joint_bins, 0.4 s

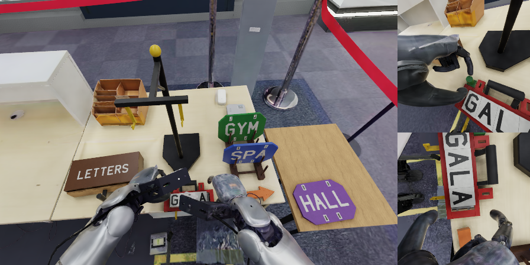R joints -17 -3 37 -76 55 15 19, 391 -63 53, 7 25 -97, 100 -7 6, 76, tips 71 61 133, 64 162 132, 38 110 68, 21 117 74, -1 120 70. L joints -23 -4 -28 -69 -42 -20 28, 424 80 56, -6 -43 -90, -96 -22 17, 32, tips 54 -101 134, 42 -144 136, 17 -115 74, -1 -124 83, -22 -128 77. Camera 227 -36 638, 58 0 -82, -4 -100 -3

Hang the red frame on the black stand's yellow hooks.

131 118 124 114 123 136 127 192 128 128 128 128 128 128 128 128 128 128 128 128 128 128 128 115 122 132 145 137 116 127 87 128 128 128 128 128 128 128 128 128 128 128 128 128 128 128
